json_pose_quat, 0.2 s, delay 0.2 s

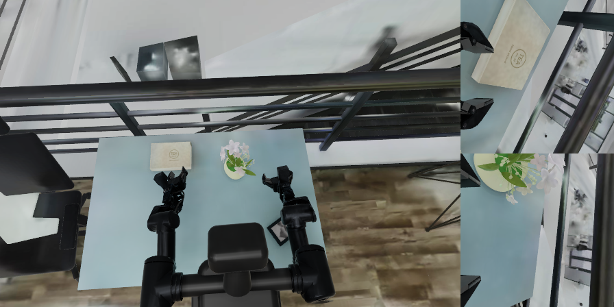R 455 -228 151, 80 11 -58, 15 -99 1, 107. L 495 253 135, 87 -2 -49, 19 -91 38, 63. Camera 56 7 1416, 37 -2 -93, -7 -100 -1
{"right": {"position": [0.455, -0.228, 0.151], "rotation": [0.028, -0.887, -0.070, -0.456], "gripper": 0.107}, "left": {"position": [0.495, 0.253, 0.135], "rotation": [0.118, 0.843, 0.183, 0.491], "gripper": 0.063}}

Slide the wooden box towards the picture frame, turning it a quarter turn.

{"left": {"position": [0.515, 0.276, 0.128], "rotation": [0.141, 0.846, 0.304, 0.415]}}
